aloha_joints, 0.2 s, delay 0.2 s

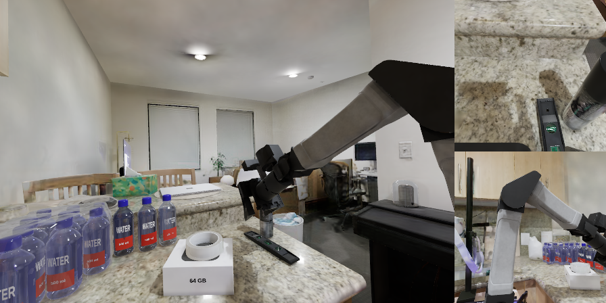R joints -17 98 67 -2 4 1, 454 -146 120, 78 -30 -56, -34 -94 3, 74. Camera 108 322 323, 71 -70 2, -70 -71 -3
[-0.289, 1.718, 1.171, -0.043, 0.063, 0.009, 1.00]

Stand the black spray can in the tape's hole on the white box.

[-0.405, 1.680, 1.065, 0.132, 0.057, 0.027, 1.00]
